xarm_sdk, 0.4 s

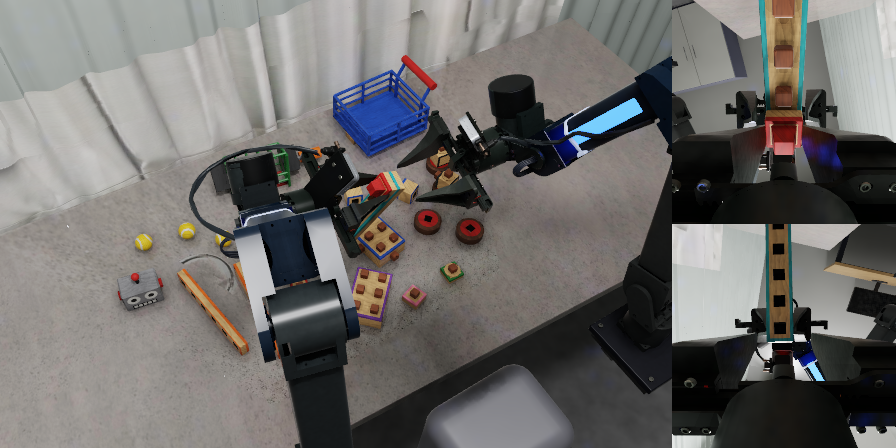R 317 -57 287, 11 99 -8, -98 9 -20, 58. L 325 3 294, -6 -98 -17, 97 -9 22, 31. Camera -169 354 1037, 51 -29 -81, -51 -86 -1
right.set_servo_cartesian([316.6, -56.9, 287.2, -112.1, 77.3, -27.8])
right.set_gripper_position(587)
left.set_servo_cartesian([325.3, 2.6, 294.5, 127.4, 73.6, 33.1])
left.set_gripper_position(312)

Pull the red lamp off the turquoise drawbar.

right.set_servo_cartesian([320.4, -43.3, 287.5, -110.5, 76.9, -26.5])
right.set_gripper_position(585)
left.set_servo_cartesian([325.3, 2.6, 294.4, 127.7, 73.7, 33.2])
left.set_gripper_position(0)
